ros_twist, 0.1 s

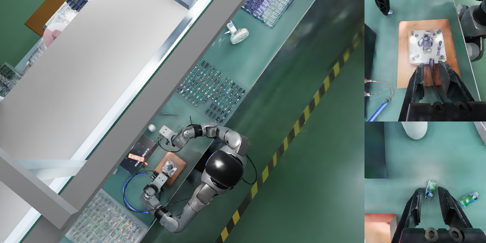R 307 12 13, 42 1 -91, 0 -100 -1, 25. L 197 194 45, -4 -71 -70, -100 5 0, 22. Camera 164 82 1460, 9 -12 -99, -80 -60 0

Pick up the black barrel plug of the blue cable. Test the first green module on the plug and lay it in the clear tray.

right_twist: {linear: {x: 0.000, y: 0.000, z: 0.000}, angular: {x: 0.00, y: 0.00, z: 0.00}}
right_gripper: {position: 0.025}
left_twist: {linear: {x: 0.000, y: 0.000, z: 0.000}, angular: {x: 0.00, y: 0.00, z: 0.00}}
left_gripper: {position: 0.022}
